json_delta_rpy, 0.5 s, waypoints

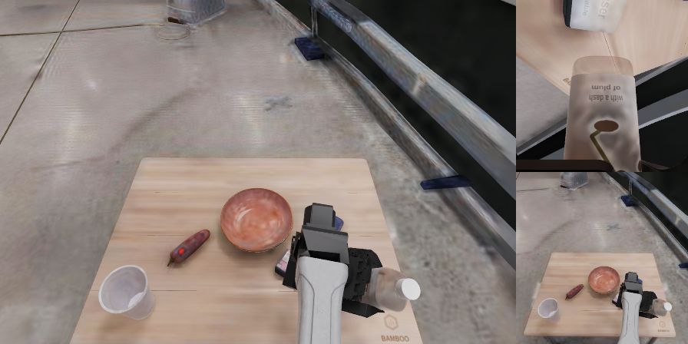R 420 -240 169, -1 -64 -77, 91 -33 26, 63. Camera 235 0 741, 66 -1 -75, -2 -100 -1

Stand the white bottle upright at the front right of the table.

{"arm": {"position": {"x": 32.1, "y": -22.6, "z": -25.9}, "rotation": {"roll": -6.1, "pitch": 16.7, "yaw": 13.3}, "grip": 0.29}}
